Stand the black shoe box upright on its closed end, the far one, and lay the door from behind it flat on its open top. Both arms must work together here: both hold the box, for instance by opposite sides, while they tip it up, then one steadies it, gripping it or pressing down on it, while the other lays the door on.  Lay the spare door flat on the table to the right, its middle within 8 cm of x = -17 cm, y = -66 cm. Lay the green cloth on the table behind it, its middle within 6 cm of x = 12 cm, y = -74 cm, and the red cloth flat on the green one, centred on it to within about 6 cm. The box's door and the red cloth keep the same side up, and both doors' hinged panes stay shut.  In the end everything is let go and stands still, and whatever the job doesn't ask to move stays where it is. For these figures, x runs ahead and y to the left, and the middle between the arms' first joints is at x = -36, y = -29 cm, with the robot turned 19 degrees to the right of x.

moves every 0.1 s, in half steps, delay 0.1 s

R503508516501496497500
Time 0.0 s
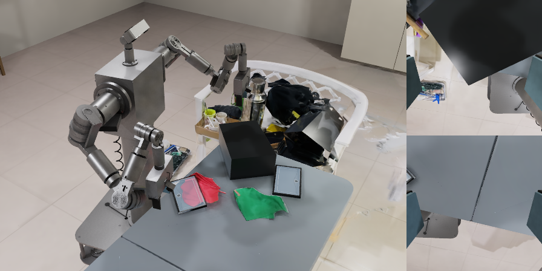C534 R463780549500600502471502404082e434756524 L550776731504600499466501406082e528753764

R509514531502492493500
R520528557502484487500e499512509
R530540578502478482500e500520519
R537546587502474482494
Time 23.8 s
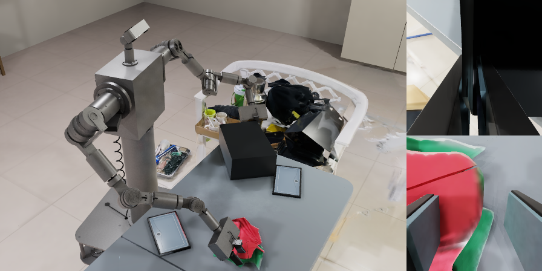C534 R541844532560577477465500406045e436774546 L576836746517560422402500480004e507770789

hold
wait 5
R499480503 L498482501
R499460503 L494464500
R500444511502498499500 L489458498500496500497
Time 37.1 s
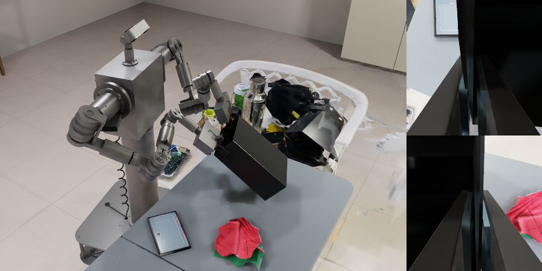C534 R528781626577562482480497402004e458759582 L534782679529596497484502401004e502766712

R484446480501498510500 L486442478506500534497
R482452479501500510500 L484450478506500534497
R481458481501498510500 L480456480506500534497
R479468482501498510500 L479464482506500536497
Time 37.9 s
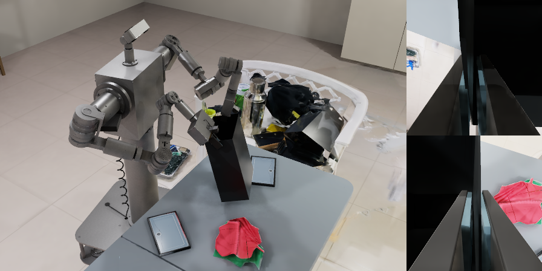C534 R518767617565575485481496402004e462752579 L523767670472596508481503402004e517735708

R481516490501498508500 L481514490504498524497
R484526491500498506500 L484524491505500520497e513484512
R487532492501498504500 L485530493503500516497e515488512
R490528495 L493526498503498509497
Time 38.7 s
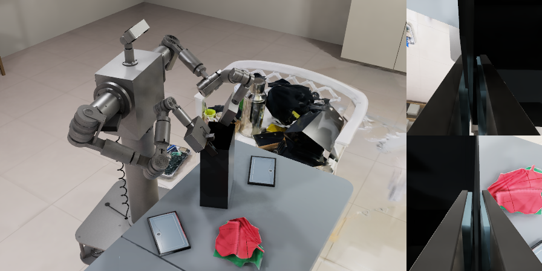C534 R515775615562577486482496402004e459758577 L518775668457590511481503402004e519732710

R500502500499500503506 L503500503500500500521
L500500500498500501511
hold
hold
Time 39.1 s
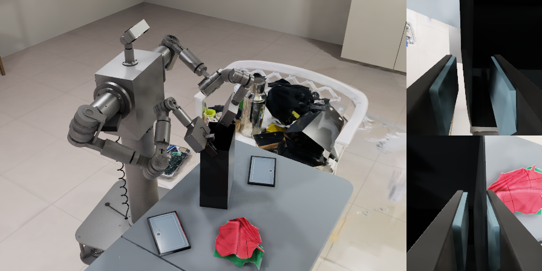C534 R515775615562577486483496402010e459758578 L518776668457590511482503402024e520731711

hold
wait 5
R498490501503500509500 L508484497
R498480501505500520500 L516468497
R501484502503502520500 L528446494
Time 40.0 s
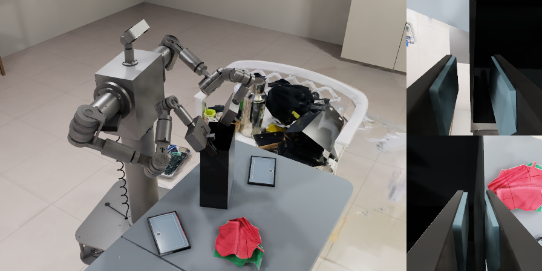C534 R514774615556582487483496402010e460756579 L520773668457590511482503402024e520727710

R501496502503502520500 L534430494496500495500
R501498502504500511500 L520456497498500494500
L504490499e489496487
hold
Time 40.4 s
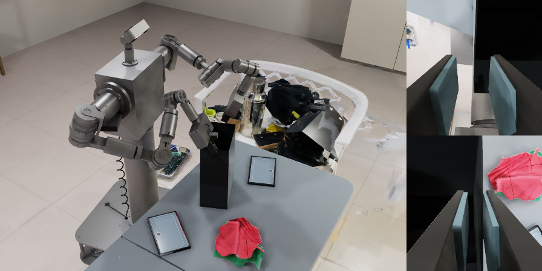C534 R514773615548587488482497402010e462752581 L524764667459591509482502402024e519717708

hold
hold
hold
L528492526495506485500
L557484552489514470500
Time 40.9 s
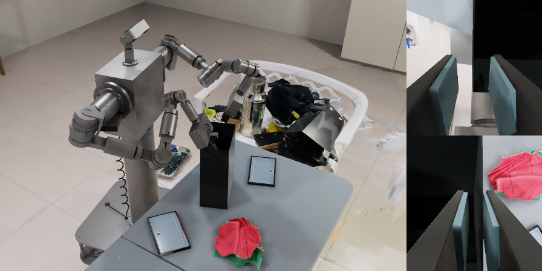C534 R514773615548587488482497402010e462752581 L526762669463593509479501402024e521720711

R500500500500500500495 L563496563487516464500
R500500500500500500495 L557504565486518460500e545550586
R500500500500500500496 L556512563484516461500e542546595
L558516562483516459500
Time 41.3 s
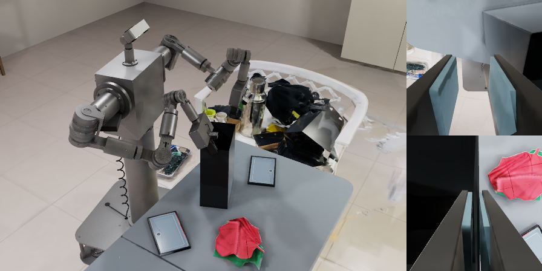C534 R514773615548587489482497402003e462752581 L540762682493600500467498406024e528731726

L556534550483516459500
R500500500498500501507 L555550540483514459500
L551574524484510461510
Re502494489 L548594510483508464510
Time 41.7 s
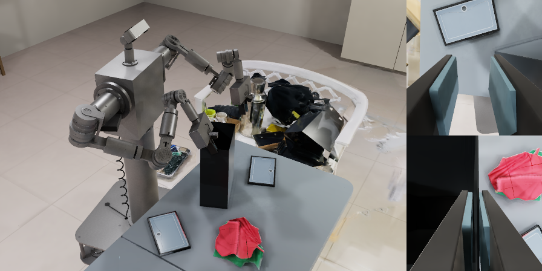C534 R514773616548587489482497402003e462751581 L553772690525596486457498410030e529747744

Re502494489 L540606499484508467510
L535612490487506471507
L531612487486506473509
L532614489486506473507
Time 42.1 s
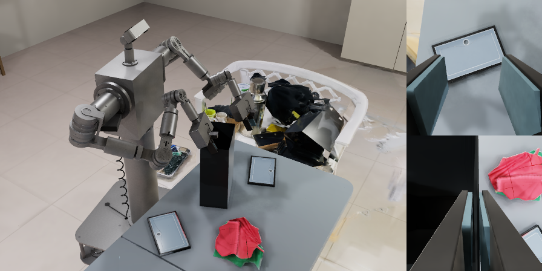C534 R514773616548587488483496402003e463751580 L564797686549582470451497413045e518769761

L530610489487506475509e412594540
L528608490487504475507e404588528
L520592491489502481507
L518574496492504484505
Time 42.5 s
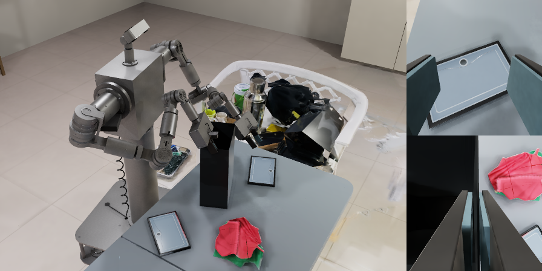C534 R514773616548587488482496402003e463751580 L570818682562568460446499416057e503783768

L516552497493502487500
L506538500498500494500e464524494
L504516501e476516492
L500506500
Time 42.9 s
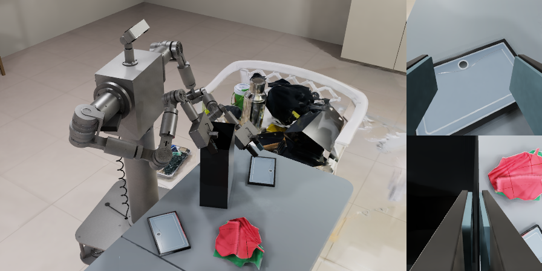C534 R514773616548587488482496402003e463751580 L571824682564564458446499416058e497787769

hold
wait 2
L506512498
L511526496
L519548493
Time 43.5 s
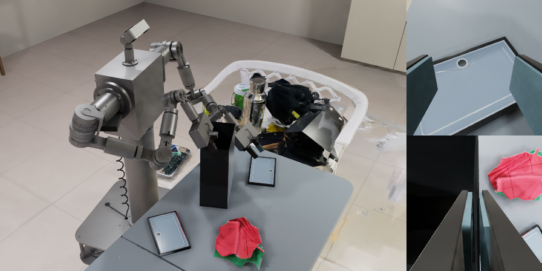C534 R514773616548587488482496402003e463751580 L573827682564564458446500416058e496788768

L524566491
L523566492500498500500
L523560492
L514548493
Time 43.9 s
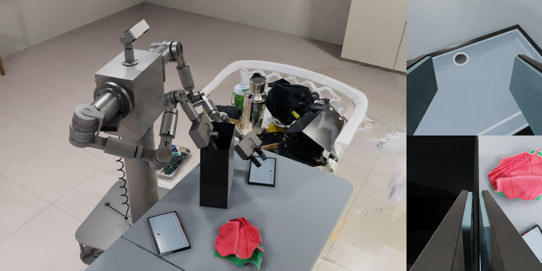C534 R514773616548587488482496402003e463751580 L578841680565564458446500416058e495789763

L508534497
L502526499
L500520500
L500510500
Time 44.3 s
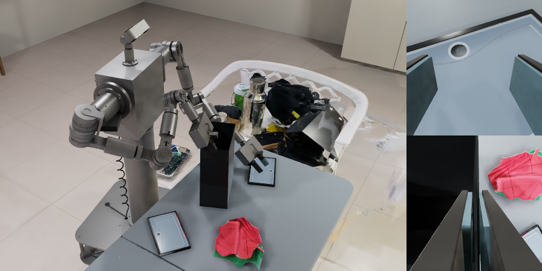C534 R514773616548587488482496402003e463751580 L580846679565563458446500416058e494790760

hold
L491500510
L482500521
L472502533500508500500
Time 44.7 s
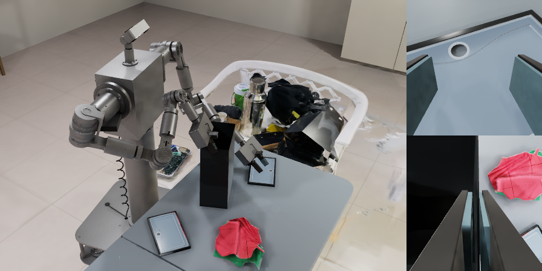C534 R514773616548587488482496402003e463751580 L578846681565563458447499416058e493790763

L464504543500518500500
L473504537502516499500
L482504526502512499500
L490486514500506500500
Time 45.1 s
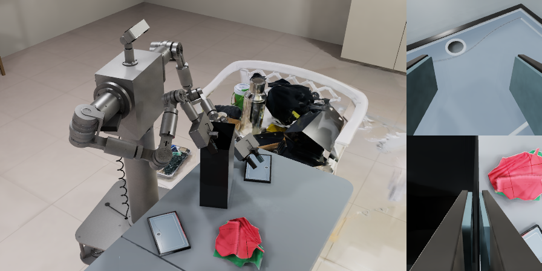C534 R514773616548587488482496402003e463751580 L572846688560563451437499422058e492789774

L498470505
L493444505500496500500
L487424507500490500500
L479432507500486500500
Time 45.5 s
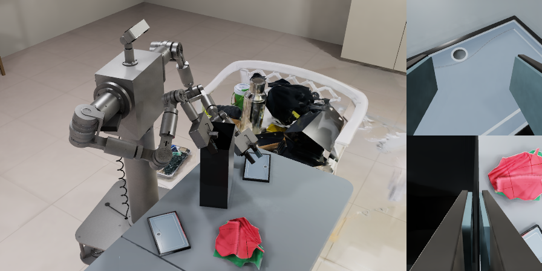C534 R514773616548587488482496402003e463751580 L570834691563564455442500419058e493788778

L474444509498484501500
L479462507498486501500
L484476503500490500500e478514487
L492488501
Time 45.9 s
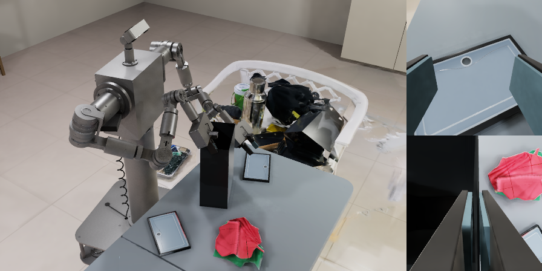C534 R514773616548587488482496402003e463751580 L566827693566564461449500414058e491789778

L497498499
hold
hold
L513506489499494498505
L527514480499490498505
